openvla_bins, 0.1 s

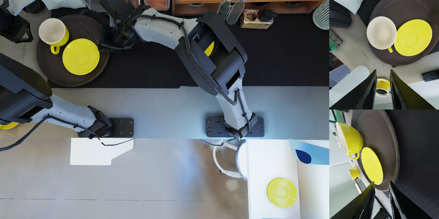R -211 -216 682, -70 18 70, 70 -2 71, 31. L -417 -221 579, -7 5 100, 86 51 3, 29. Camera 997, -3 -10 -99

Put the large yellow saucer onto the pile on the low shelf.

128 128 128 128 128 128 79 128 128 128 128 128 128 78
